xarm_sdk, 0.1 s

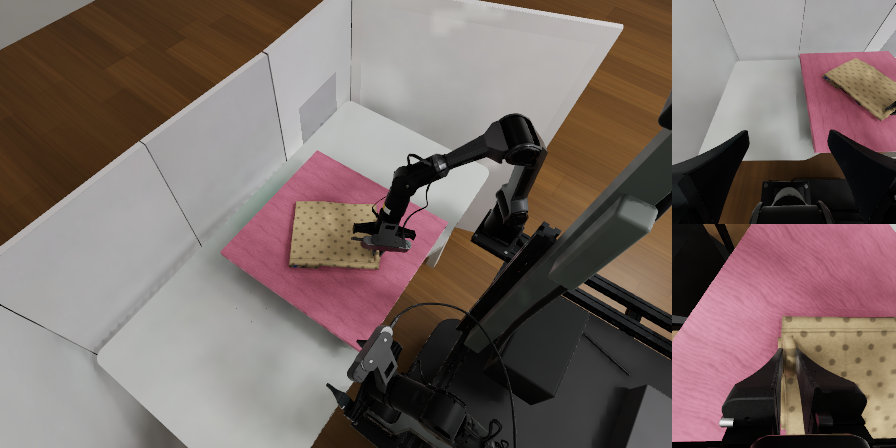R 227 -8 121, -3 37 -93, 80 57 20, 12. L 99 306 261, 78 2 -63, 1 -100 -2, 100. Camera 10 463 1116, 31 -41 -86, -80 -60 0
right.set_servo_cartesian([226.6, -8.0, 120.9, 168.0, -18.4, 129.2])
right.set_gripper_position(105)
left.set_servo_cartesian([99.4, 306.3, 260.6, -178.5, -51.2, -0.4])
left.set_gripper_position(850)

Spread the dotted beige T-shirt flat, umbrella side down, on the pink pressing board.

right.set_servo_cartesian([228.5, -8.0, 130.3, 166.9, -18.4, 128.9])
right.set_gripper_position(0)
